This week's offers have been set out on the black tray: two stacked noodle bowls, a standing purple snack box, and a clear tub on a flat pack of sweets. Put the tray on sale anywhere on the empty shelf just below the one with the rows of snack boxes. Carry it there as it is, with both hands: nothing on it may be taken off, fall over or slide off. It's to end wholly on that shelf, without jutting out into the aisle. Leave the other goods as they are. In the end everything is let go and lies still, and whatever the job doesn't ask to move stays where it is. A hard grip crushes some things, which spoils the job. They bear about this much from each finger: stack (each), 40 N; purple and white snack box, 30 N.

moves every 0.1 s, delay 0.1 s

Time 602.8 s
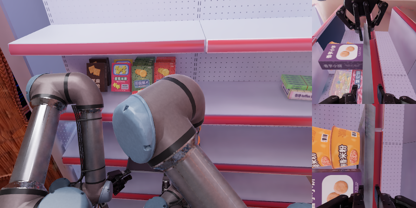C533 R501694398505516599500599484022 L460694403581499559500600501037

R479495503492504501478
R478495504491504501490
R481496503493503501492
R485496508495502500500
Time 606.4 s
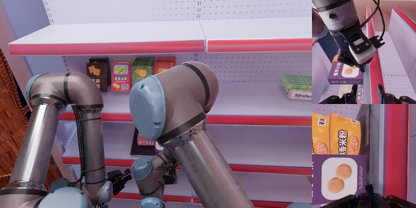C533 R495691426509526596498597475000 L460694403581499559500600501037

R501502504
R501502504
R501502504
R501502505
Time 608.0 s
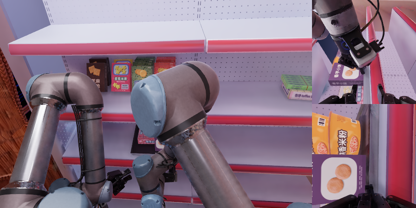C533 R495691427509526596498597474000 L460694403581499559500600501037

R495466453500500500536
R496473462500500500536
R498481473500500500536
R499488485500500500523
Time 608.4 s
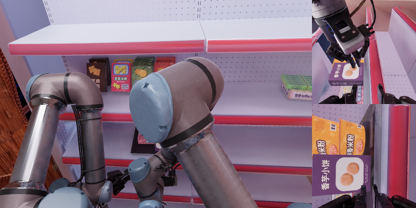C533 R494685418509526596498597474021 L460694403581499559500600501037

R499494492500500500509
R500496496
R500498498
hold
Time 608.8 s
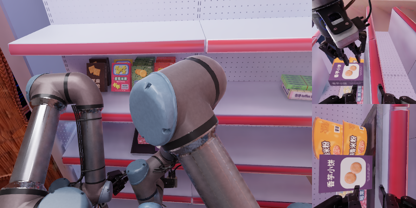C533 R494683416509526596498597474037 L460694403581499559500600501037

hold
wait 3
R506500500500501503490
R512500499500502506490
R517500499500502508490
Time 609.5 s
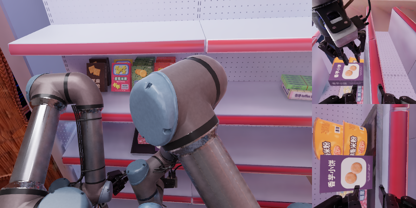C533 R494683415509526596498597474037 L460694403581499559500600501037

R521499498500502510490
R523499498499502510500
R524499498499502511500
R519500499499502509500
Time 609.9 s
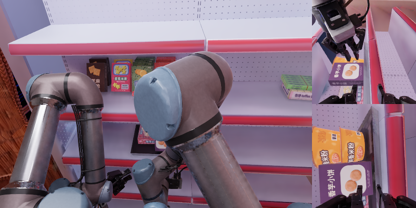C533 R499683415509527596490596474027 L460694403581499559500600501037

R519500499500502509491
R520500499500502509491
R522499498500502510491
R523499498499502511490
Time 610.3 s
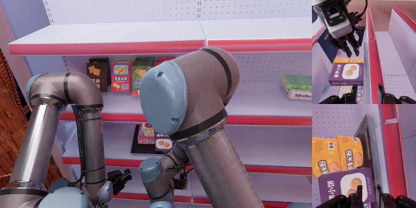C533 R504683415508528596482595474023 L460694403581499559500600501037

R524499498499502511500
R523499498499502511500
R523499499499502511490
R523500499499502512491
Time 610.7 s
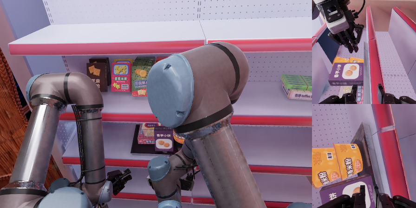C533 R509682414507530595473593473017 L460694403581499559500600501037

R524500499499502512491
R524500499499502513490
R524499499499501513500
R520499499499501511500
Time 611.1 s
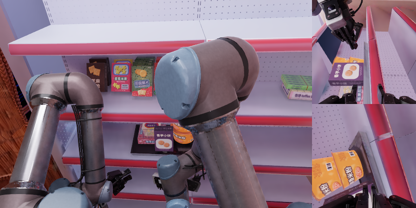C533 R515682414506531595463589473008 L460694403581499559500600501037

R520499500499501511492
R520499500499501511493
R522500501499501512493
R523500501499501513493
